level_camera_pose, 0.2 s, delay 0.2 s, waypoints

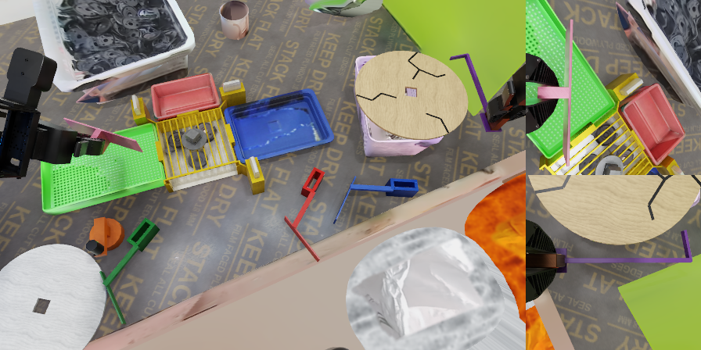R 456 560 405, 1 98 20, 100 -1 2, 14. L -319 571 344, 17 87 47, 94 0 -33, 12. Camera 705, 0 90 44, 100 0 0
R614640351501598520600499502014 L420643336517587547594500467012

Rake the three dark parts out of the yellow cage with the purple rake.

R608633350500598521600499503000 L420643336517587547594500467000
